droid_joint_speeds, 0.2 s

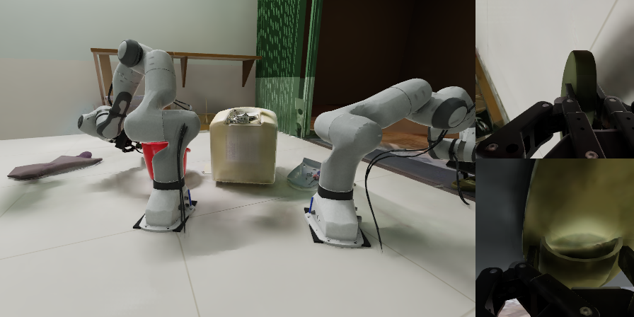R joints -72 64 10 -68 -24 162 17, 382 -1093 24, 21 -48 -85, 91 41 0, 82. L joints 22 34 39 -116 -86 103 54, 479 691 110, 73 -40 -55, -46 30 -83, 20. Camera -761 -46 485, 94 11 -32, 12 -99 0

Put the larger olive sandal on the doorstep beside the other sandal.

[0.02, -0.66, -0.09, -0.87, -0.04, 0.23, 0.20, 0.00, -0.24, -0.57, 0.08, -0.05, 0.47, 0.08, -0.22, 1.00]
